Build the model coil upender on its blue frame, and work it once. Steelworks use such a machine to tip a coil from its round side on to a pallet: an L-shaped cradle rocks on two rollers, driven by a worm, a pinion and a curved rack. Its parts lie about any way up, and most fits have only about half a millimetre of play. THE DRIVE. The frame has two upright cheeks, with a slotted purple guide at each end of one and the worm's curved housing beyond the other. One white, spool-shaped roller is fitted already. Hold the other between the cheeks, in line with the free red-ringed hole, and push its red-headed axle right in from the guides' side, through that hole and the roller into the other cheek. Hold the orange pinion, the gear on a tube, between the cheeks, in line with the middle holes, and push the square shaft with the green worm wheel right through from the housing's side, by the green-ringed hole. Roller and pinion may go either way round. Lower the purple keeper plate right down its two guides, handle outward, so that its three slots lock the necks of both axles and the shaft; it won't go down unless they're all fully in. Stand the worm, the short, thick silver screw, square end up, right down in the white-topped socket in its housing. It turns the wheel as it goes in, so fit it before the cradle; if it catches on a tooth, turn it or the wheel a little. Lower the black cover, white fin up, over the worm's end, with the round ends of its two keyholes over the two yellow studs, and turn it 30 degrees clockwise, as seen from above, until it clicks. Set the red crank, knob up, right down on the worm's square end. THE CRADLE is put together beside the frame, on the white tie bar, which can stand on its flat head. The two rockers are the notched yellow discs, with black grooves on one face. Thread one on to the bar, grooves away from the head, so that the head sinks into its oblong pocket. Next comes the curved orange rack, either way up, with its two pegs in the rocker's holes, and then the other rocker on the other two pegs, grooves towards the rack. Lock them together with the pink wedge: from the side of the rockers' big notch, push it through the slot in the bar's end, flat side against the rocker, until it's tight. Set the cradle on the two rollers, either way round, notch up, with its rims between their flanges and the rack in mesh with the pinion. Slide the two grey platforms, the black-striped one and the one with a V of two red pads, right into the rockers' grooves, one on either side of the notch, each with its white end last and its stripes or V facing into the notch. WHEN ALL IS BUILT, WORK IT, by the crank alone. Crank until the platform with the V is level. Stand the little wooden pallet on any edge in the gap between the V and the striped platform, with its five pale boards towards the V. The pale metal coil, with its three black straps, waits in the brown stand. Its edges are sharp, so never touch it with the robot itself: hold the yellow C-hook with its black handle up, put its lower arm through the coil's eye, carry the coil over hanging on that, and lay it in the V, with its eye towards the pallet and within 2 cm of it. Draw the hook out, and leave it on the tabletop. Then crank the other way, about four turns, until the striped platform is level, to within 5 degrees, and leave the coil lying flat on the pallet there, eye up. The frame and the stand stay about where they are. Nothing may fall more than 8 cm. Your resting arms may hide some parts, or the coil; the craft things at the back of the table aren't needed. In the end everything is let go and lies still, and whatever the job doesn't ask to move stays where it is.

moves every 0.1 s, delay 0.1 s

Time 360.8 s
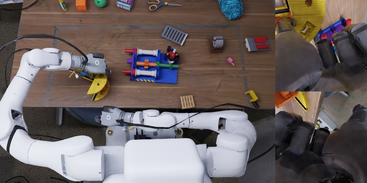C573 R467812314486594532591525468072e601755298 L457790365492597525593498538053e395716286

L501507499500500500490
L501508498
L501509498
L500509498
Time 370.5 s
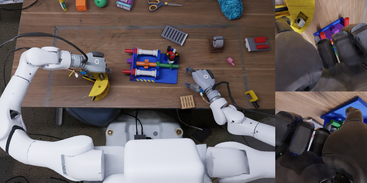C573 R566803365472591531488529405045e642715267 L457786365491597525592499538065e395714285

R529499513498509504500
R536498518499510504500
R522499511500506502500
R522498511499506502494
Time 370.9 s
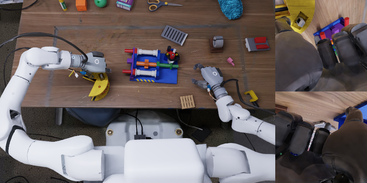C573 R576804369470590531477525406045e643714266 L457786365491597525592499538065e395714285

R528499513498509504494
R536498518499511503500
R522498511500506501500e498507491
R521498511500506502500e498511487
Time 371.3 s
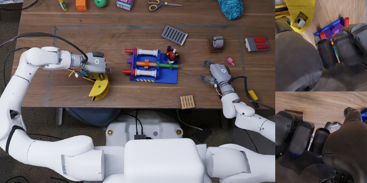C573 R587804375470589533464521409039e643714265 L457786365491597525592499538065e395714285

R529500513498510505500
R537500517498511504500
R522498512500506502500e496513489
R522498512499506502500e495519486
